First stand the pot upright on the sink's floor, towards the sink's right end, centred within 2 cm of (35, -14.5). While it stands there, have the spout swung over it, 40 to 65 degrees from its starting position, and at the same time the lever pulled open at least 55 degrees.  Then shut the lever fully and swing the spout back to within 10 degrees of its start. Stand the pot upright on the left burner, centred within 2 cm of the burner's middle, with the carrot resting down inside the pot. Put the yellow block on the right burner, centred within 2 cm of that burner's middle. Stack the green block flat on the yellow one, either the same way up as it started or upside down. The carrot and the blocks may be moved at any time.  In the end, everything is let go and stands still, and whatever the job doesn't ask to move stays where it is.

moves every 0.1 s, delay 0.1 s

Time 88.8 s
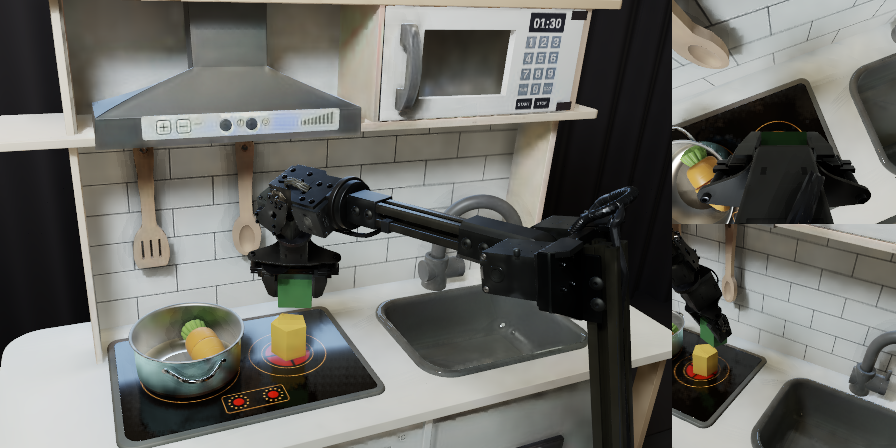C522 R490589407500589546400501497039

R497505493500496501490
R499502496
R500503498
R499503499
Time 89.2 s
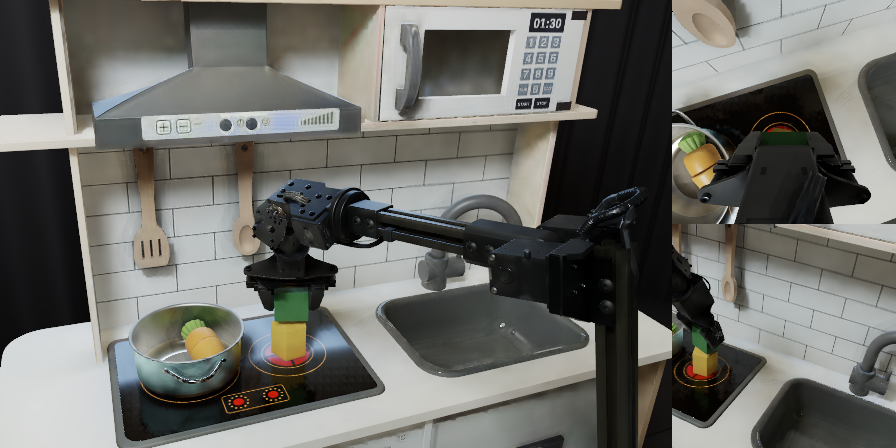C522 R489592405497589546400501493039

R500505500
R500504501
R500506500
R500504500
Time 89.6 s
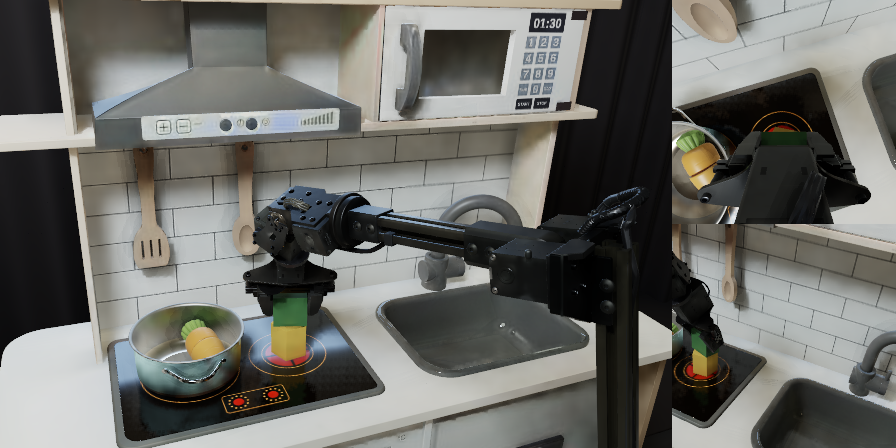C522 R488593405496588547400500492039

R501503500
R501502500
R501502500
R501502500
R501502500
R501502499
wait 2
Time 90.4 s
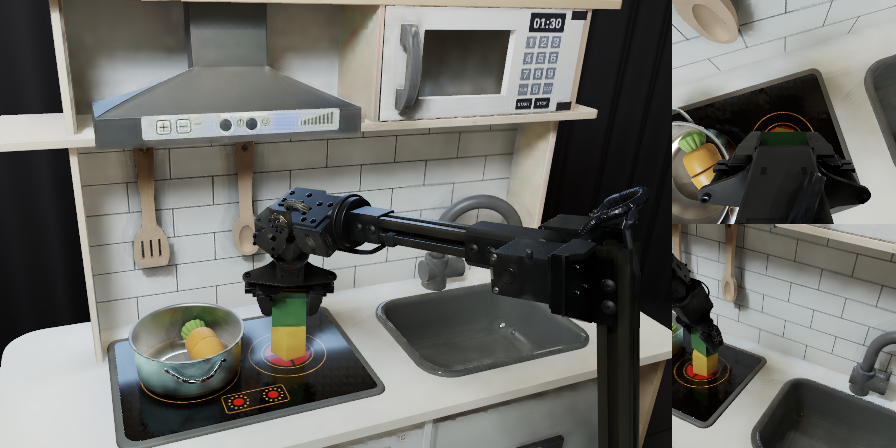C522 R488593405495588547400499491039

hold
R501501500500500500514
R501501500500500500513
R501501500500500500511
R499497501
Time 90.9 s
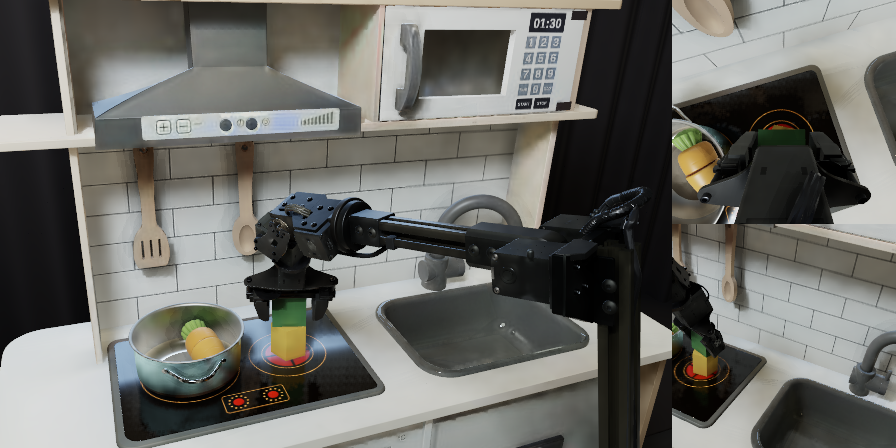C522 R489595404496589546400500491049

R500498502
R499498501
R499498501
R500484499
R501470497
R503470495
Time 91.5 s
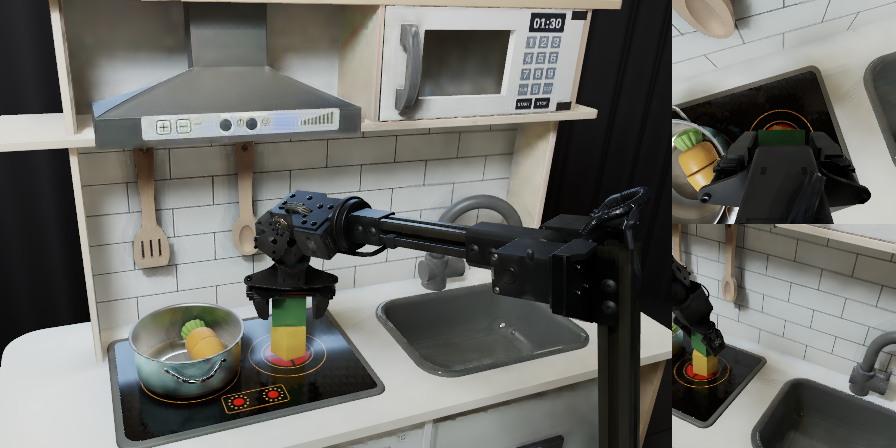C522 R489593404497589546400501492050

R503474492
R508482487
R512487483
R513488482
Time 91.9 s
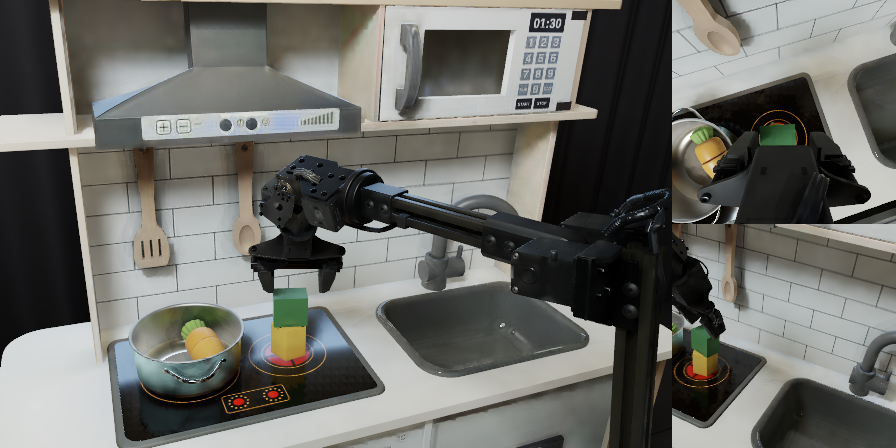C522 R491584403496588547400499492050

R512491483
R510492485
R509493487
R507494489
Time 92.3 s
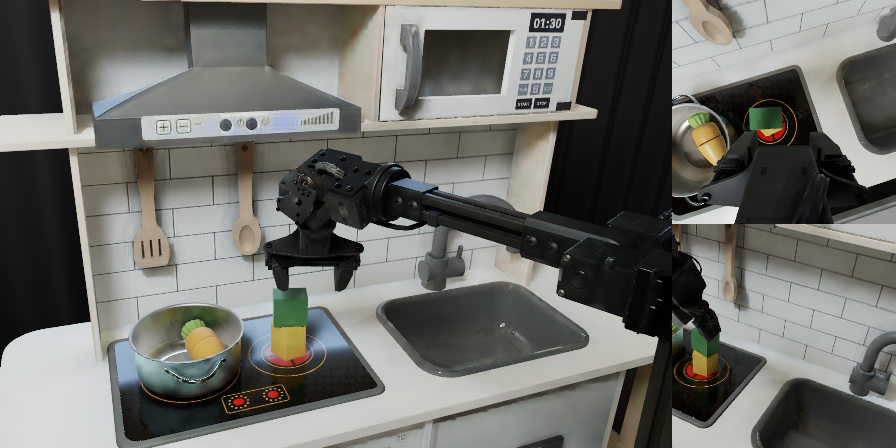C522 R495581398495588548400499492050

R506495490
R506496491
R505496491
R505495491
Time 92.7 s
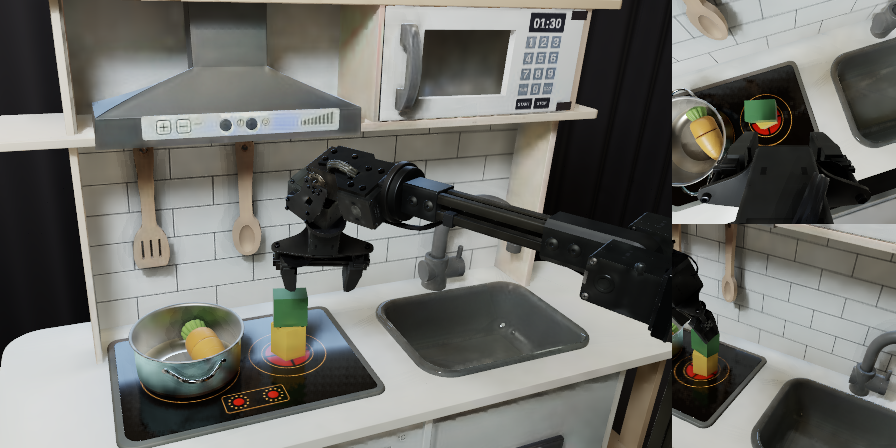C522 R497580395495588548400499492050

R504496492
R502498494
R502499496
R501499496
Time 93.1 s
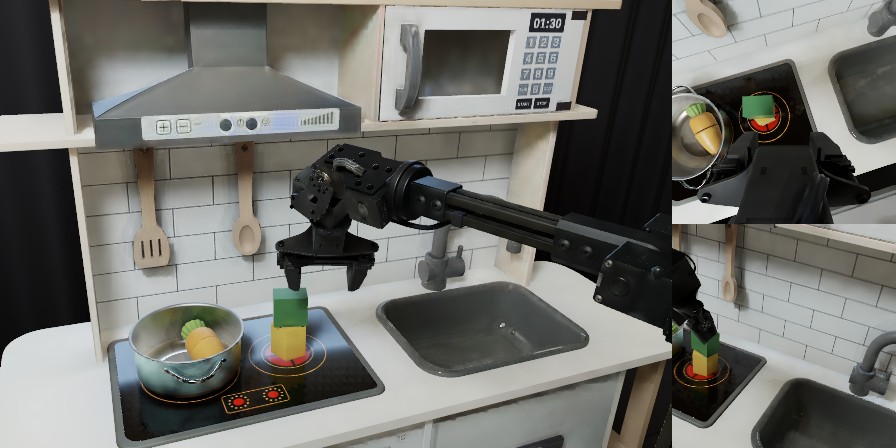C522 R498579394495588548400499491050

R501499496
R501499496
R501499498
hold
hold
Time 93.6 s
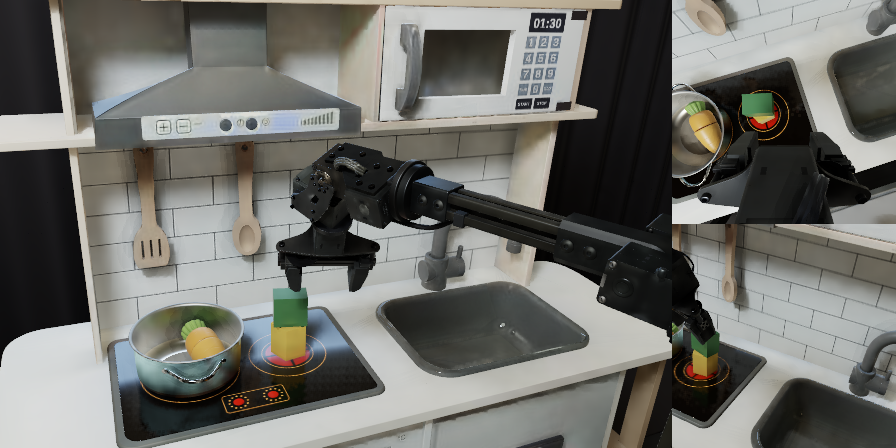C522 R498579393495588547400499491050

hold
hold
hold
hold
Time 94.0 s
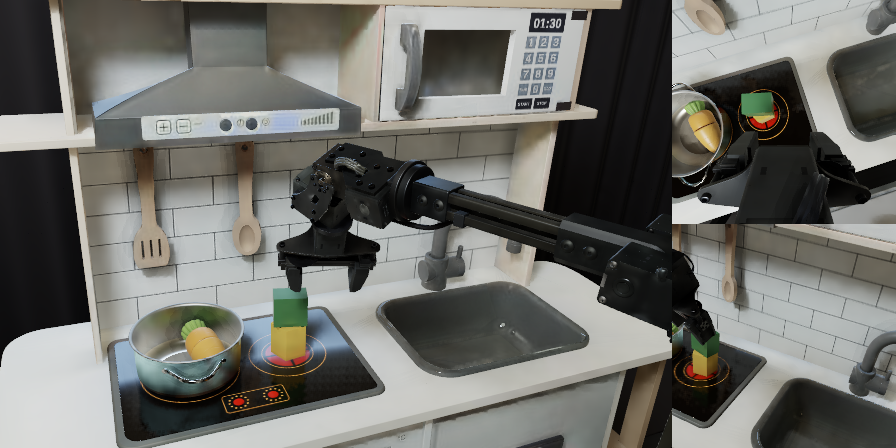C522 R498579393495588547400499492050

hold
hold
hold
hold
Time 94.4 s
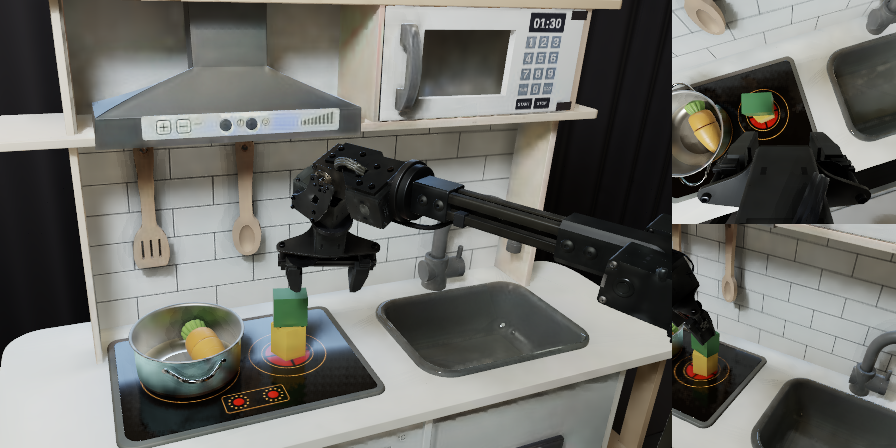C522 R498579393495588547400499492050

hold
hold
hold
hold
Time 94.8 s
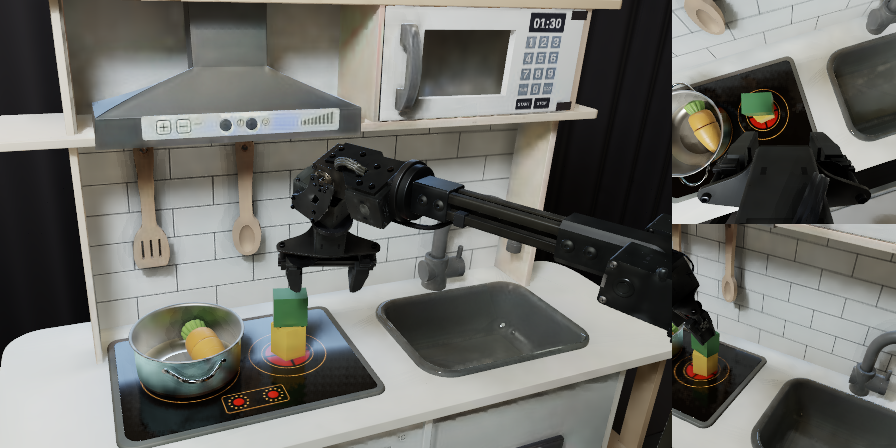C522 R498579393495588547400499492050

done
